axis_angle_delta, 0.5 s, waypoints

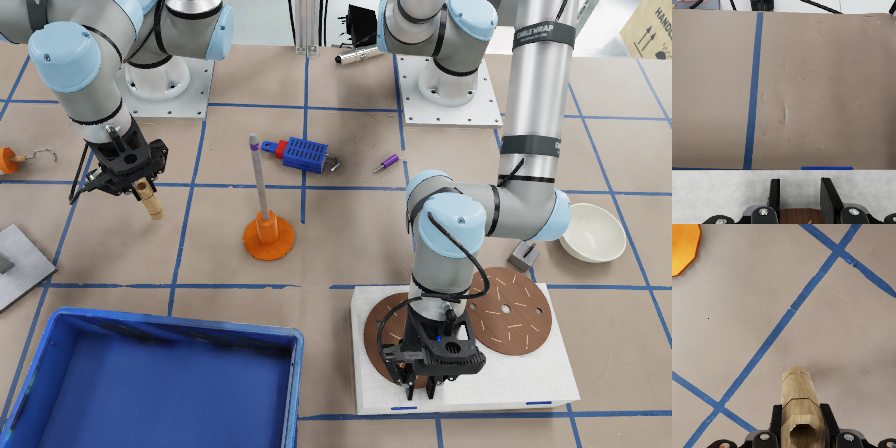R 413 -294 128, 0 0 -100, 60 -80 0, 29. L 767 184 108, 50 1 -87, 1 -100 0, 30. Camera 878 10 813, -50 6 -86, 2 100 6

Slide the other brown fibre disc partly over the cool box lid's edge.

right position: 0.0 0.0 0.0; gripper: 0.0
left position: -3.7 -0.1 0.2; rotation: -0.27 -0.95 0.15 0.1; gripper: 3.0
